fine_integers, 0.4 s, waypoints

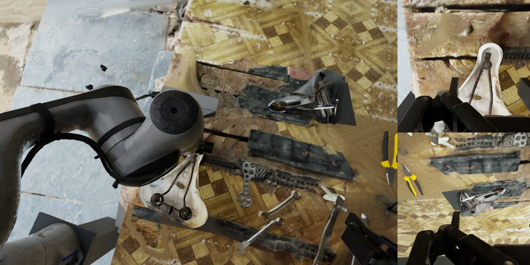R 348 -360 393, 48 0 -88, 0 100 -1, 89. L 409 9 151, 2 0 -100, 7 -100 0, 75. Camera 310 -60 819, 22 8 -97, 32 -95 0
34825,-36002,39309,-29,26418,-66,8872,40932,913,15131,31381,1110,337,7530

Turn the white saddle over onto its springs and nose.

34825,-36002,39310,-29,26418,-66,8873,41971,-800,9374,31421,-1343,16,7589
